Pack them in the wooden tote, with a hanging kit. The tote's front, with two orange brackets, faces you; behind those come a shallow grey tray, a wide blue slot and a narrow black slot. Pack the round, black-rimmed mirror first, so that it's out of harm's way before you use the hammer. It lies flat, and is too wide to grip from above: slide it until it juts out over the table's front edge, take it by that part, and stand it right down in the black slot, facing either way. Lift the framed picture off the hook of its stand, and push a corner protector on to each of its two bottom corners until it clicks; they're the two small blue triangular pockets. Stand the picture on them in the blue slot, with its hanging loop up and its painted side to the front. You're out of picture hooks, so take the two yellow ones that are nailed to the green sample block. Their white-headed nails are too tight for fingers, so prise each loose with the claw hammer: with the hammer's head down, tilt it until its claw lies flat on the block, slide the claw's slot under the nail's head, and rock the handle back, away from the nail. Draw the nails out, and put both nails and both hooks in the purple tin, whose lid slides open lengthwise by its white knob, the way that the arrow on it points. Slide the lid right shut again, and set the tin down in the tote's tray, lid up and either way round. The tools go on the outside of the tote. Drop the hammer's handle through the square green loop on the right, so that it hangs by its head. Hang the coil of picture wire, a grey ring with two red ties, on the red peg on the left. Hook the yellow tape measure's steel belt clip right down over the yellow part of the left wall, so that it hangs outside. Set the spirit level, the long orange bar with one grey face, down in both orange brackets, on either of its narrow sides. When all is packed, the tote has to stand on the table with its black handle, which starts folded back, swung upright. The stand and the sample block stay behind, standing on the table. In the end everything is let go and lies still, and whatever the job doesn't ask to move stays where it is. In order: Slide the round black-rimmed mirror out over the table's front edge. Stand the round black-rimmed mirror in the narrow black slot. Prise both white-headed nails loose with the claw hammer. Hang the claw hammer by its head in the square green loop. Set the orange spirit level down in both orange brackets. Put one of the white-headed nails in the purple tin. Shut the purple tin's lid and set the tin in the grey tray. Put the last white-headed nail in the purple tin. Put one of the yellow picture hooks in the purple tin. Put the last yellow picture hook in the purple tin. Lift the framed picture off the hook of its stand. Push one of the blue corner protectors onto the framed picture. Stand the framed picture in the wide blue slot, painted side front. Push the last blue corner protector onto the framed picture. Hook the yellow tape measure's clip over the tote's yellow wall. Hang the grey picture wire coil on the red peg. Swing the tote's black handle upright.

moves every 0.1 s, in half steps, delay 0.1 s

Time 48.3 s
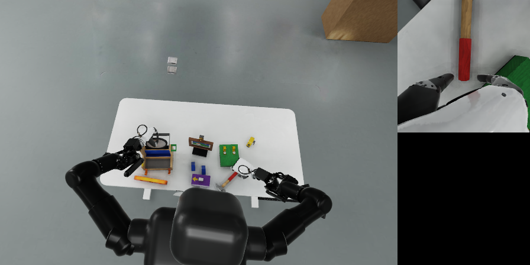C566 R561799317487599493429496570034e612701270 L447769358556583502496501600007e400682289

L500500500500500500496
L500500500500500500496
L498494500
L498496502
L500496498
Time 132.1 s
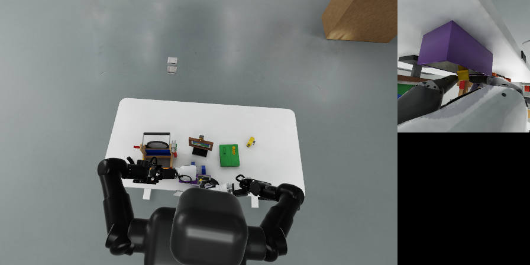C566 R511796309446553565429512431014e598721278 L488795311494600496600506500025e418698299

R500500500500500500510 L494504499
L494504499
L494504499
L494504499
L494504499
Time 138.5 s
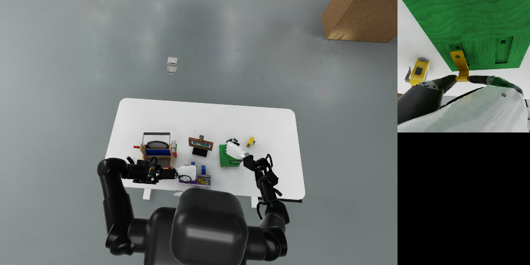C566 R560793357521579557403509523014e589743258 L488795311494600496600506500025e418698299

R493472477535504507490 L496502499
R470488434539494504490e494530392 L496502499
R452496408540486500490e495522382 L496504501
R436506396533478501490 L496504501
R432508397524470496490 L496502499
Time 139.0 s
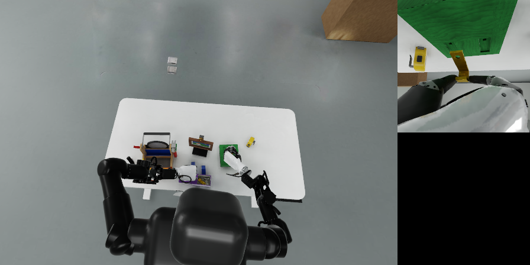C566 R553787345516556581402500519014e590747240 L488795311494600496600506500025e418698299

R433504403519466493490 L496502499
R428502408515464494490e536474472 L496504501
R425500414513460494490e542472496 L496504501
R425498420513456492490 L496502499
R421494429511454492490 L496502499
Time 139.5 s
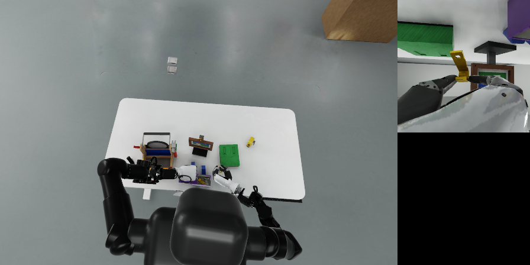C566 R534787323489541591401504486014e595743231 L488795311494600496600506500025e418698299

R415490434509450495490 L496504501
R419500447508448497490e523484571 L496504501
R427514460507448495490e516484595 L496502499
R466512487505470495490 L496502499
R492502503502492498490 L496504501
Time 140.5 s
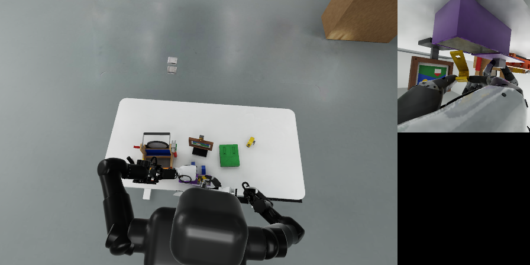C566 R514788311452536580417511446014e599740245 L488795311494600496600506500025e418698299

L496502499
L496502499
L496504501
L496504501
L496502499
L496502499
R500522500 L496504501
R498542500 L496504501
R497540505 L496502499
R497528505e496498529 L496502499
R499512504e502494526 L496504501
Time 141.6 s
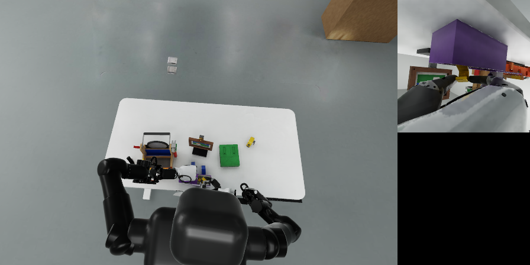C566 R514795310452537580417511445014e597742246 L488795311494600496600506500025e418698299

R503502506 L496504501
R501498506 L496502499
R501498504 L496502499
R501498504 L496502501
L496504501
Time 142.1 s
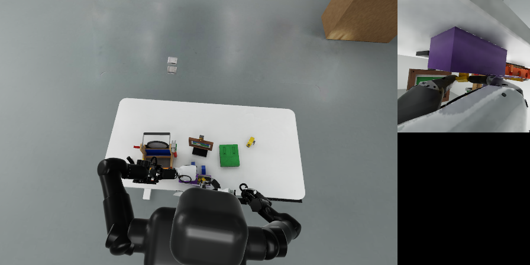C566 R514796311452537580417511445014e597741248 L488795311494600496600506500025e418698299

L496504499
L496502499
L496502501
L496504501
L496502499
L496502499
L496502501
R500500500502500502514 L496504501
R500500500502500502514 L496502499
R500502498500500500510 L496502499
L496504501
L496502501
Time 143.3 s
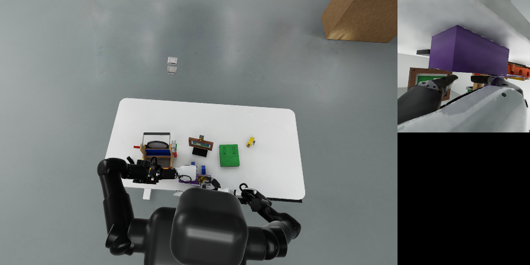C566 R514796311452535580417511446019e597741249 L488795311494600496600506500025e418698299

L496502499
L496502501
L496502501
R500474500 L496502499
R500448500 L496502499
R505456503513492492500 L496504501
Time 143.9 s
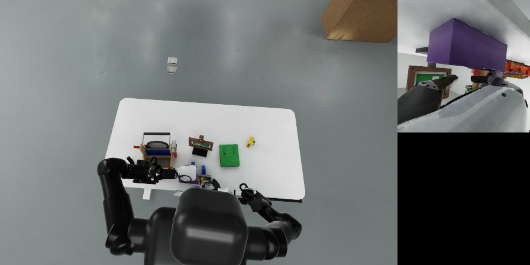C566 R514793311452535580417511445019e598740249 L488795311494600496600506500025e418698299

R506480501524484484500e523470531 L496504501
R505486505532480481500e522468539 L496502501
R505482507534478481500 L496502499
R505480509535478479500 L496502499
R503480508539478478500 L496502501
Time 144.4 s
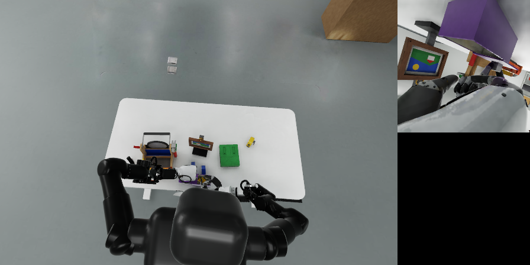C566 R514786312444524579430536439019e603734254 L488795311494600496600506500025e418698299

R506476511545476475500 L496504501
R508474511547474473500e519460534 L496502501
R508470515548474471500e519456536 L496502501
R511470517550474468500 L496502501
R509468519550476470505 L496502499
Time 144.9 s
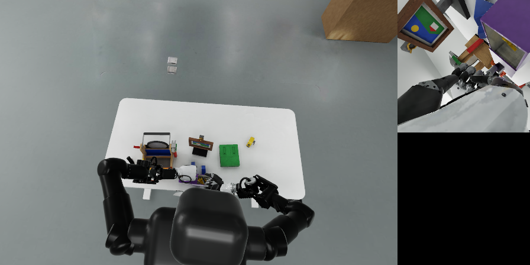C566 R514780313430509571457574448019e607726260 L488795311494600496600506500025e418698299

R509468519550476470505 L496502499
R511466521550474470500 L496502501
R511468523550474468500 L496502501
R512468527550474468500 L496502501
R512466525550474468500 L496502501
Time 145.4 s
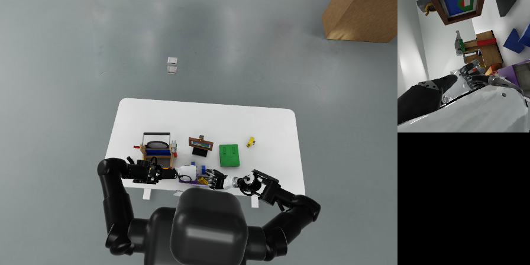C566 R516771317416502554491598482021e610717265 L488795311494600496600506500025e418698299

R512468529550474468505 L496502499
R510468529550474468505 L496502499
R513470532548474469505 L496502501
R511470533548472469500e496450529 L496502501
R511472535548472467505e492448529 L496502501
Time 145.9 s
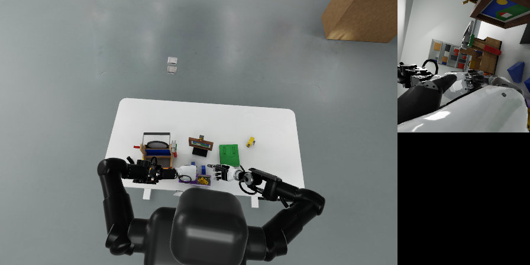C566 R518764322406509533518594527023e610708271 L488795311494600496600506500025e418698299

R510470539548472467500 L496502501
R510472541545472465505 L496502499
R510476541545470465500 L496502501
R509480545545468465505 L496502501
R507484546543470465500 L496502501
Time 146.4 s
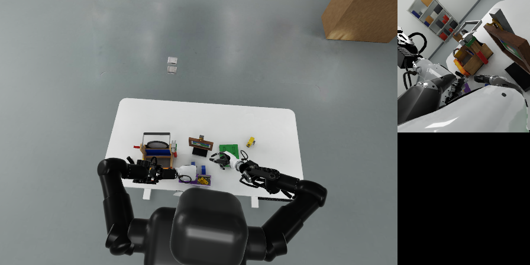C566 R520759330406529515531565569027e607697277 L488795311494600496600506500025e418698299

R505488550541468466505 L496502501
R504492552541468466500 L496502501
R503500558541468464500 L496502501
R497506559539466464500 L496502501
R485520561535470466500 L496502501
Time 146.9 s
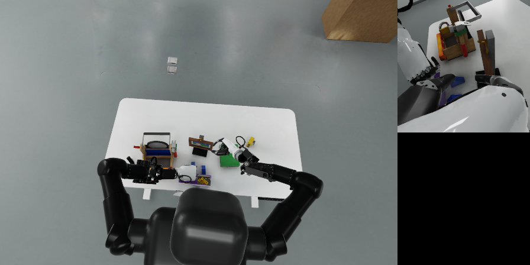C566 R522760342417556504521524595029e601691284 L488795311494600496600506500025e418698299

R477534560530474471500 L496502501
R478522532516484485500 L496502501
R489506508504496497500 L496502501
L496502501
L496502501
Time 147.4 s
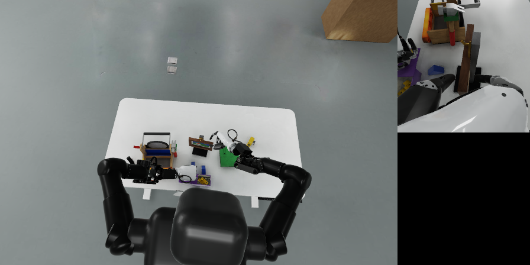C566 R519765351427568503509505599029e593692290 L488795311494600496600506500025e418698299

L496502501
L496502501
L496502501
L496502501
L496502501
L496502501
L496502501
L496502501
L496502501
L500504500
L502504500500500500490
L512504498
L520504497
L532504497
L540504496
L544504494e540506510
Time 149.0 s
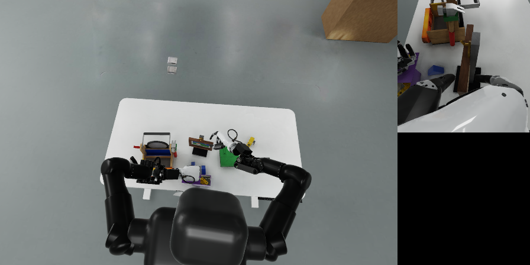C566 R519765351427568503509505599029e593692290 L494795311494600496600506500025e422699300

L544504494e540506510
L542504494
L540504494
L532502495
L524502496
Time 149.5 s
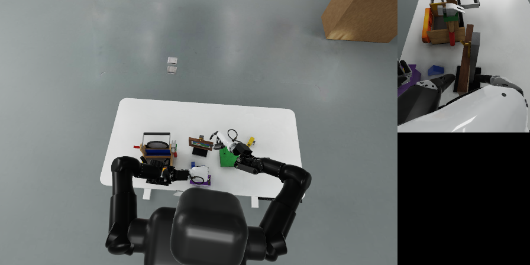C566 R519765351427568503509505599029e593692290 L504795310494600496600506500025e430701302

L518502495
L516500496
L508500497
L504500497
hold
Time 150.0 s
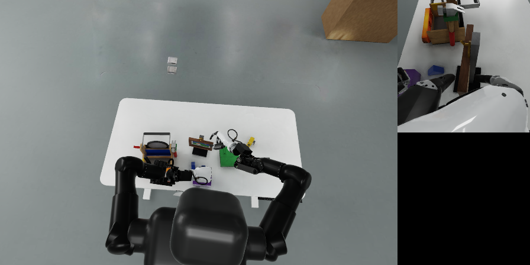C566 R519765351427568503509505599029e593692290 L508795309494600496600506500025e432702302

hold
L502488498
L502474498
L487442506499502496490
L472416516501504494490
L436416532501506492490
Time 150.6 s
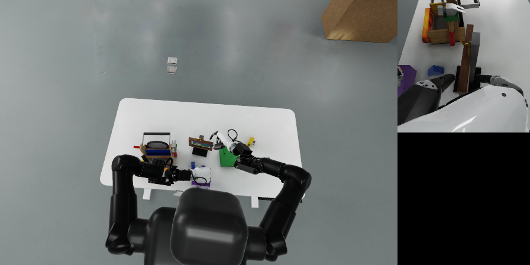C566 R519765351427568503509505599029e593692290 L505789308493600495600507498025e429697302

L411424539501508490490
L390442551501504494490
L391450553501502494490
L387460557
L385468557501496496490
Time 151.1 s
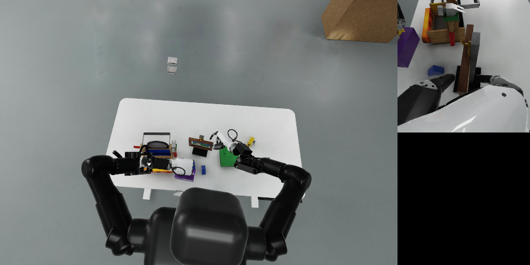C566 R519765351427568503509505599029e593692290 L481775315498600492600502491025e410683296

L385476559502492498490
L385484559504490499490
L389502557505486503490e463512469
L391516557505480505490e470522476
L417546541505478505490
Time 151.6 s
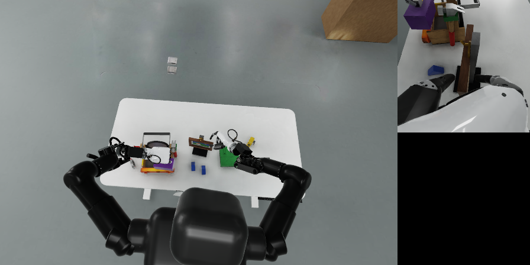C566 R519765351427568503509505599029e593692290 L452773329497600494600503498025e399681288

L444568531505478507490
L479544511501488504490
L500512502
L509496505
L507496505
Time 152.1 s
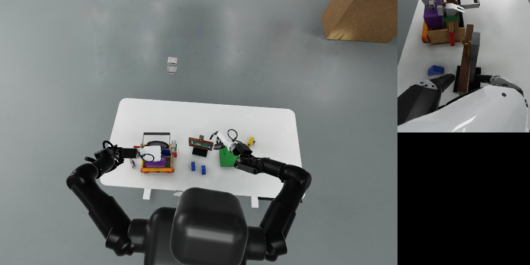C566 R519765351427568503509505599029e593692290 L441783333493600494599508510025e398687287

L507494505
L505494505
L505496505
L503496504
L502498502
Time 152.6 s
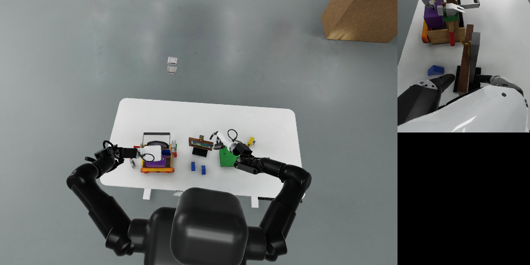C566 R519765351427568503509505599029e593692290 L442782334493600495599507510025e398687288

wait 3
L502510502506502499490
L502520502512502500490
L501528496
L501532494
L498526502e502530498
L499520504e499528496
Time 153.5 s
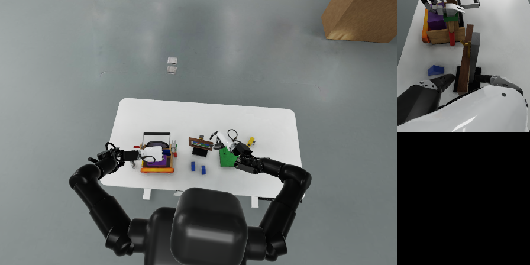C566 R519765351427568503509505599029e593692290 L443786335494600501599506509025e399690288

L494524501
L496524499
L498524498
L499524496
L503520495
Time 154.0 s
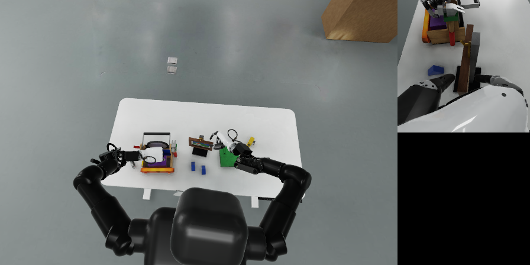C566 R519765351427568503509505599029e593692290 L443791336494600501599506509025e400695288

L507516495
L506510497
L502506498
L497504496e495508495
L497504496e495508493
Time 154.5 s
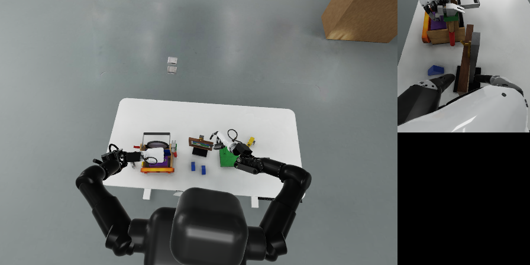C566 R519765351427568503509505599029e593692290 L444793336494600501599506509025e400697288

L493506495
L495504497
L495504497
L495504497
L495504497
L497504496
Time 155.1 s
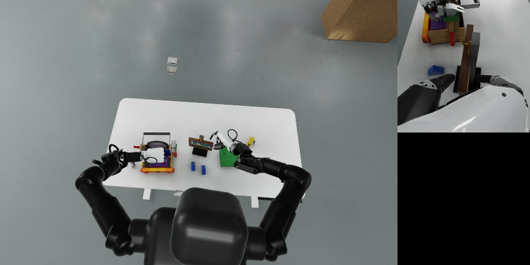C566 R519765351427568503509505599030e593692290 L444793336494600501599506510025e400698288

L497502496
L497502496
hold
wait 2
L500502498500500500519
L500502498500500500519
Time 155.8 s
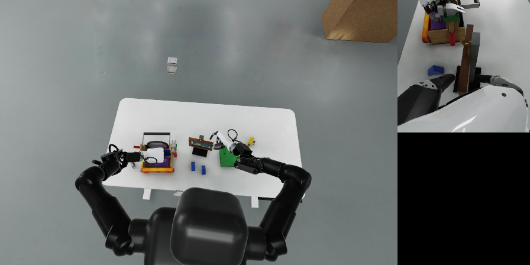C566 R519765351427568503509505599030e593692290 L444793336494600501599506510025e400698288

L500502498498500500515
L504498501
L504498501
L506498501
L506498501
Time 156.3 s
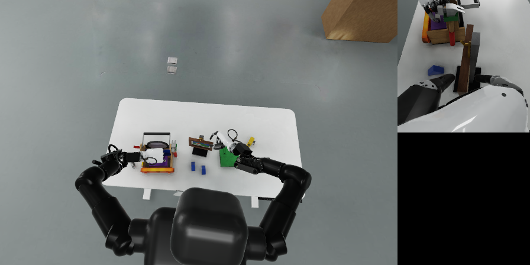C566 R519765351427568503509505599030e593692290 L443794335493600500599507510034e399697287

L506498501
L506498501
L506474501
L504450501
L533428491503500495500
L559422477505500493500
L589430473506504487500
L604442477505506481500
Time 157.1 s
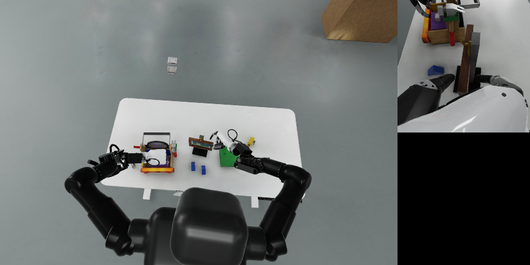C566 R519765351427568503509505599030e593692290 L450783329494600499599506509035e396690286

L617466485503510479505
L624484494501510480505
L626510506497510482505
L619532515494510487500
L610554520489508494500
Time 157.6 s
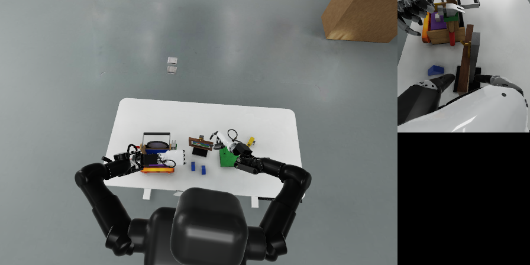C566 R519765351427568503509505599030e593692290 L477780328508600499600492503038e404694291

L602568521486506498500
L577576513484502504500
L557578504481500511500
L534544499489500506500
L526508498
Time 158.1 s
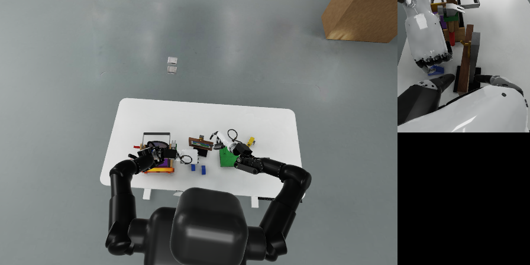C566 R519765351427568503509505599030e593692290 L493798332502599485600498502038e425709298

L512494502
L509494505
L508492503
L508492503
L507494503
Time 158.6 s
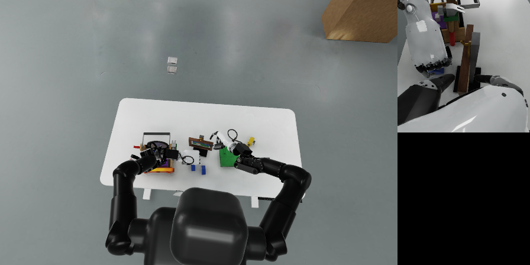C566 R519765351427568503509505599030e593692290 L494799331502599485600498502038e428711298

L505496503
L503496504
L502498502
hold
hold
